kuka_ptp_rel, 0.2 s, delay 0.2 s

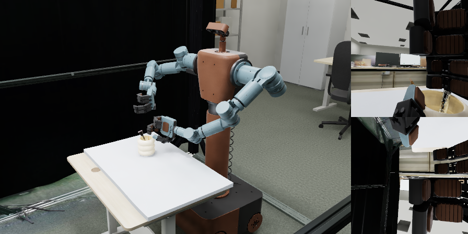R joints 152 -27 -10 107 -123 -22 -78, 434 -295 219, 83 -51 -24, -56 -76 -31, 47, tips -74 -71 110, -81 -127 117, -60 -142 115, -14 -81 61, 5 -92 53. L joints -136 -102 -5 31 -13 40 -121, 463 -67 134, 98 20 -3, 19 -89 42, 19, tips -71 82 100, -69 108 105, -47 119 105, -12 82 60, 8 92 53. Camera 1334 1478 884, -53 -78 -34, -83 56 0

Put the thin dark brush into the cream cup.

R: GRIP(49.9)
L: PTP_REL {A1 0.16, A2 0.09, A3 -0.05, A4 0.21, A5 -0.04, A6 0.06, A7 0.20}
L: GRIP(35.7)
L: SET_thumb({thumb_x -0.5, thumb_y -2.4, thumb_z 2.4})
L: SET_index({index_x -2.4, index_y 6.2, index_z 3.4})
L: SET_middle({middle_x -2.3, middle_y 6.6, middle_z 3.0})
